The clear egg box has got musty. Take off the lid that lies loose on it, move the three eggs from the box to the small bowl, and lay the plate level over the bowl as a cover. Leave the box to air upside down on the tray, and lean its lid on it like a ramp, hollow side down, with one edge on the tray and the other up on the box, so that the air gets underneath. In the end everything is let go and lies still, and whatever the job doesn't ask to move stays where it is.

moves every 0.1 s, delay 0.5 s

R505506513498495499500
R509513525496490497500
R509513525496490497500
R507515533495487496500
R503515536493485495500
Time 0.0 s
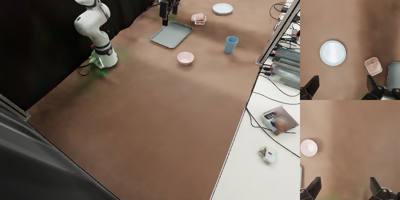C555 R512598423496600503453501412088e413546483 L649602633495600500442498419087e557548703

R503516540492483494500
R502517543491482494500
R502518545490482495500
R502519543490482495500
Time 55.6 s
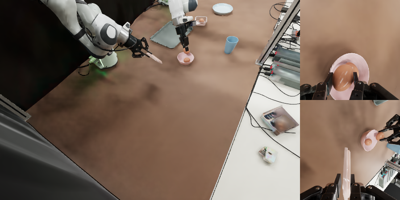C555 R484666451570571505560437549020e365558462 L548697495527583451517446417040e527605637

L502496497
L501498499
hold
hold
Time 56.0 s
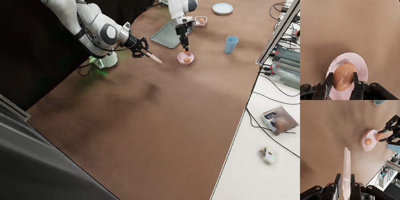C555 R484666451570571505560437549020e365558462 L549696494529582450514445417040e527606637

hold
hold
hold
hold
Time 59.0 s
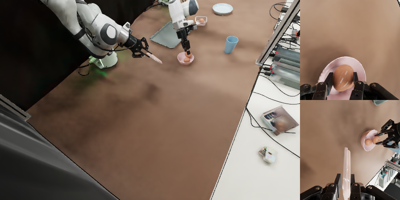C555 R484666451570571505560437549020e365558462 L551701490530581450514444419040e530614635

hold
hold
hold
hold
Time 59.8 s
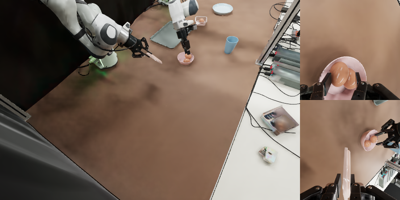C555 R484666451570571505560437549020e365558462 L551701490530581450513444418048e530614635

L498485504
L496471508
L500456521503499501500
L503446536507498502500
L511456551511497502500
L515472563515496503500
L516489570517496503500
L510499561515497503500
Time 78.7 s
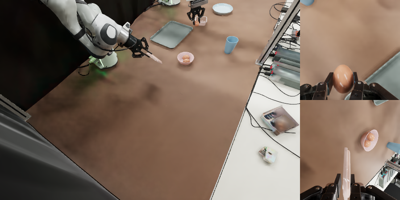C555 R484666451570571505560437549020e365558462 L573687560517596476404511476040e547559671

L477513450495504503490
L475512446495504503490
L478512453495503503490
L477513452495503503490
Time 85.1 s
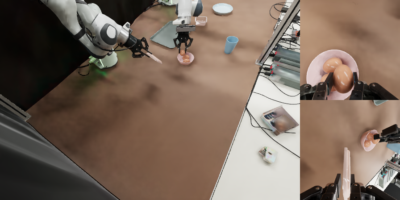C555 R484666451570571505560437549020e365558462 L540697488495585447400493498040e544611635

L502508485495501503490
L503506486495500503490
L504503487495500502490
L503501487495500502490
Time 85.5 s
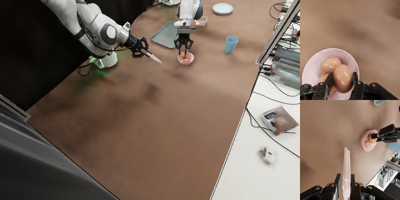C555 R484666451570571505560437549020e365558462 L540700487492584446400490500040e546614635

L503500488496500502490
L503501488496500502490
L503501489496500502490
L504499490497500501490
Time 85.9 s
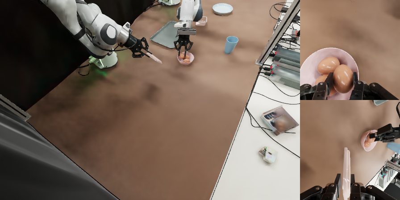C555 R484666451570571505560437549020e365558462 L540702487490583445401489501040e547616635

L503496492
L502494495
L500494497
L499496500
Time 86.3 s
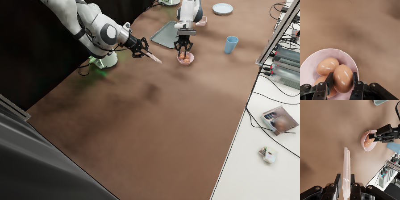C555 R484666451570571505560437549020e365558462 L540703486489582444401488501040e547618635

L498498502
L498501503
L498501504
L498501504
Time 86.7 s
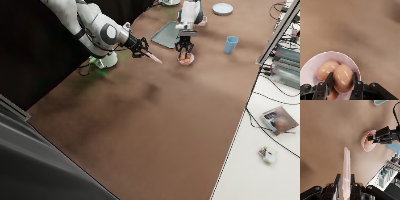C555 R484666451570571505560437549020e365558462 L541703483489581442401487501040e547621634

L499501503
L499501503
L500500502
L501499502
L502499502
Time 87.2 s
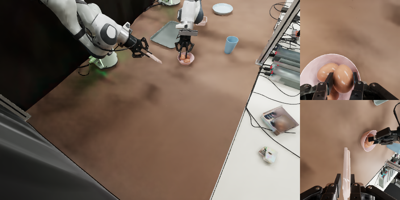C555 R484666451570571505560437549020e365558462 L541702483489581442401487501040e547622634

L502499502
L502499502
L502499502
L501499502
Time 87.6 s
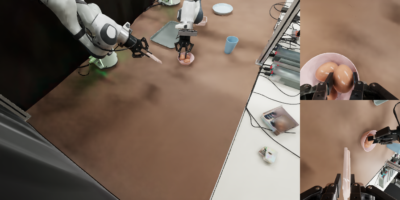C555 R484666451570571505560437549020e365558462 L540702483489581442401487501040e547621634

hold
hold
hold
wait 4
L501500499499499500514
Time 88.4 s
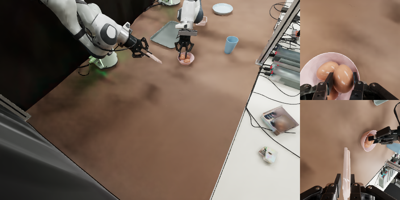C555 R484666451570571505560437549020e365558462 L540702484489581443401488502040e547621634

L501500499499499500508
L500500499499499500508
hold
hold
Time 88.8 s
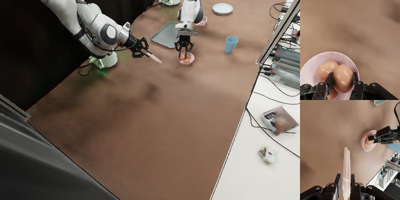C555 R484666451570571505560437549020e365558462 L540702484489581443401488502040e547620634

hold
hold
hold
hold
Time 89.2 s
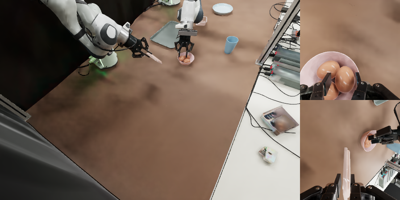C555 R484666451570571505560437549020e365558462 L541702484489581443401488501047e547620634

hold
hold
hold
hold
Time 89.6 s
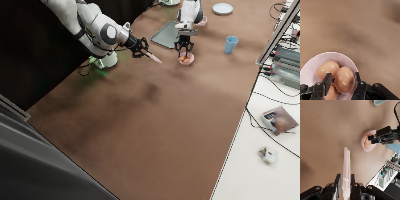C555 R484666451570571505560437549020e365558462 L540702484489581442401488501047e547620634

L502486504
L502472508
L508457519504501500500
L514449530508502499500
L523462542512503498500
L526479552516504498500
L526495556518505498500
L516504545515505499500
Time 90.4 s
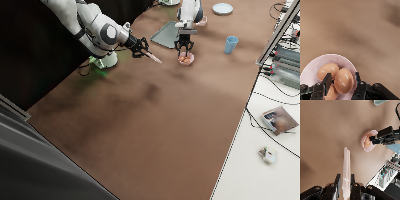C555 R484666451570571505560437549020e365558462 L540697484490580441401488501047e548614636

L513506542514506499500
L512505541514507499500
L514504544515508499500
L511501535512507500500
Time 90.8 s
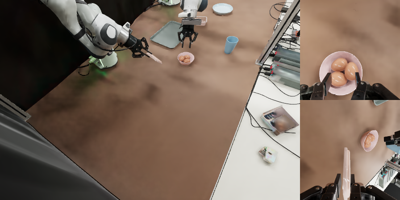C555 R484666451570571505560437549020e365558462 L548686494492587451400490499047e551600640

L513499536512508500495
L514499538513508500495
L516500543515508499500
L511498534512508500500
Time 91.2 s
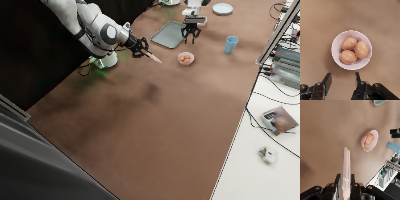C555 R484666451570571505560437549020e365558462 L554689507493593464400492499047e554592643

L512498534512508500500
L513499536513508500500
L517500541515508499500
L513499532511508500500
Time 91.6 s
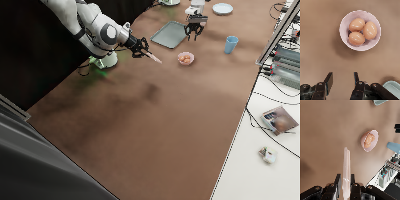C555 R484666451570571505560437549020e365558462 L561690518494597477400493500043e556588646

L514498532511508500500
L515498535512509500500
L518499540515509499500
L513498531512508500500
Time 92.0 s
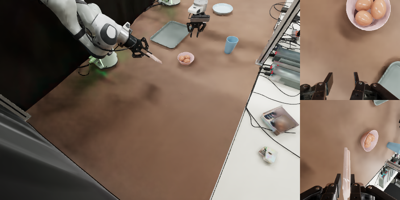C555 R484666451570571505560437549020e365558462 L566690529494599490400494502043e558585648

L514498531512508500500
L515498533512508500500
L518499538514509500500
L513498529511508501500
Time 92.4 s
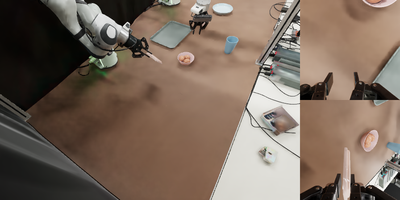C555 R484666451570571505560437549020e365558462 L572691539496600503400496503043e559583650

L513498530511508502495
L514498533512509502495
L517499538514509501495
L513498529511508502500
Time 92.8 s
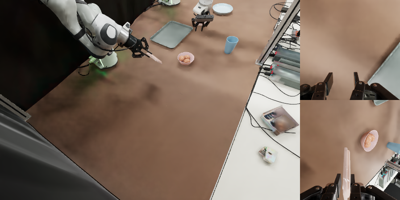C555 R484666451570571505560437549020e365558462 L578692550498599516400498505043e560582651

L513498530512508502500
L514498532513509502500
L517499537515509502500
L512500527511508503500
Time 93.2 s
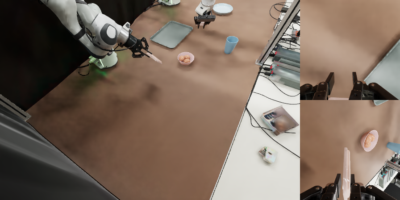C555 R484666451570571505560437549020e365558462 L584692561500596528400498507038e561582651

L513501528512508503500
L514502530513508503500
L516502533514509503500
L512503525511508504500
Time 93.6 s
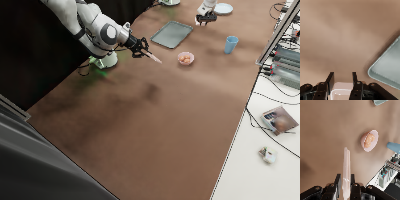C555 R484666451570571505560437549020e365558462 L590692572503591541400499509038e562582651

L510505522510507504500
L508505518509507504500
L507505516509507504500
L505505513508507505500
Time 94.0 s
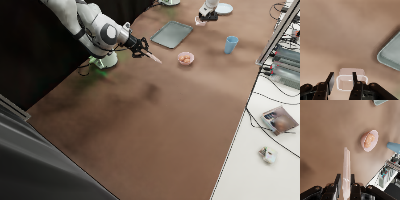C555 R484666451570571505560437549020e365558462 L596691583506585552401500511038e563582652

L503505509507506505500
L501505506506506505500
L501506504505506506500
L500506503505506506500
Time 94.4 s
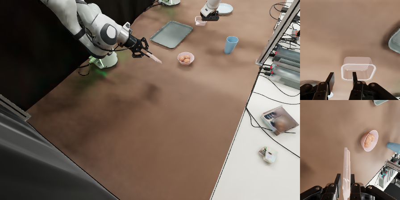C555 R484666451570571505560437549020e365558462 L601691591508580559401501513038e564582652

L500506503505506506500
L501506503505506506500
L499506501504505506500
L498506498503505506500
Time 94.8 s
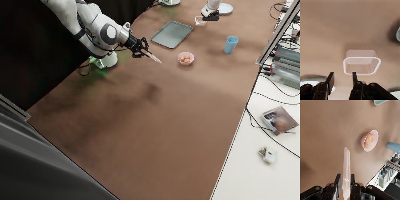C555 R484666451570571505560437549020e365558462 L603691595509577563401501514038e564583652

L496506496502505506500
L496506495502505506500
L495506494502505506500
L495505494502505506500
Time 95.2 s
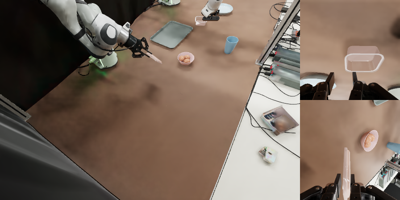C555 R484666451570571505560437549020e365558462 L604691597510575566401500515038e564583652

L495505494502504505500
L496504493501503504500
L498502493
L501501495
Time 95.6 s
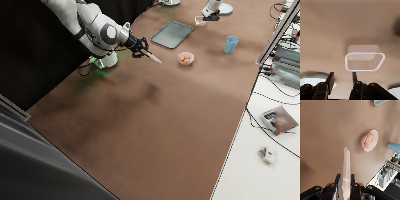C555 R484666451570571505560437549020e365558462 L604692598510575566401499516038e564583651

L502499497
L502499499
hold
hold
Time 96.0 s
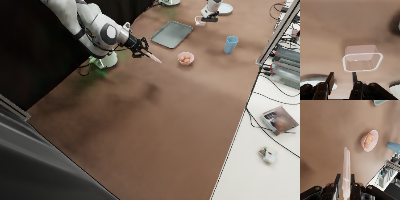C555 R484666451570571505560437549020e365558462 L603693597509574567402495519038e565585651

L499499501
L498499501
L499499502
hold
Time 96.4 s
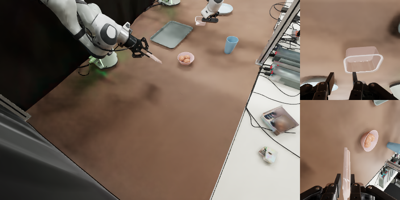C555 R484666451570571505560437549020e365558462 L604693596509574567402494519038e565586650

hold
hold
hold
hold
hold
L499500502
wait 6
L501503506505500498495
L502508513510500497495
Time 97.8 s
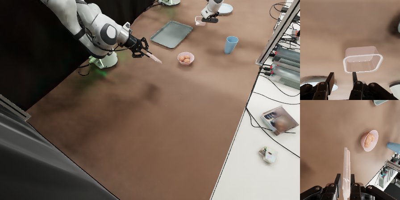C555 R484666451570571505560437549020e365558462 L603693596509574567402494519038e565586650

L503514520517500497494
L503521522521500496500
L504526520522500495500
L505528514521500495500
L505525507516499496500
L504523502511499497500
L504520498506499498500
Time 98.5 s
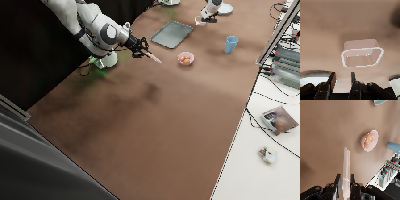C555 R484666451570571505560437549020e365558462 L603693604510565575402493519031e565589648

L504517497503499499500
L503514497
L502513498
L502514498
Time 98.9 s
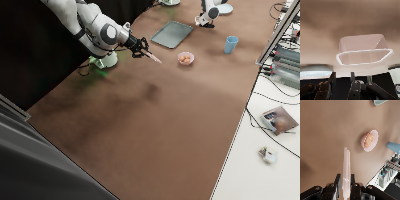C555 R484666451570571505560437549020e365558462 L604699610512550586402493518031e564598643

L502516498502500499500
L502517499
L502516498
L502514496
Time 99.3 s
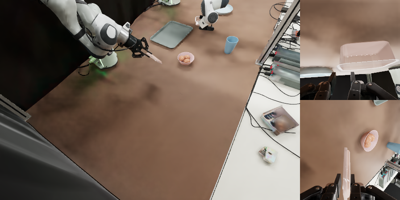C555 R484666451570571505560437549020e365558462 L604702611512548587402493518031e564603642

L502511495
L502510494
L502510494
L502510494
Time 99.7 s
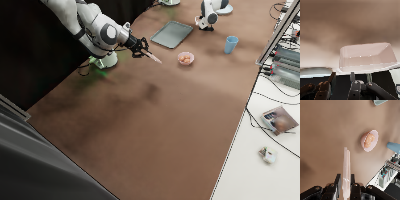C555 R484666451570571505560437549020e365558462 L604704612512547587402492518031e564604642

L502509494
L501507494
L500504495
L500500497
L499497499
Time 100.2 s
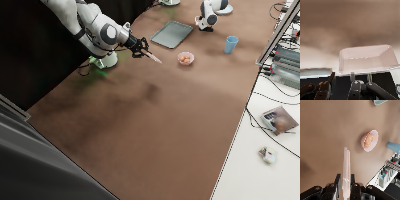C555 R484666451570571505560437549020e365558462 L605705612512546588402492518031e565605641

L499495501
L499495502
L499497503
L499498503
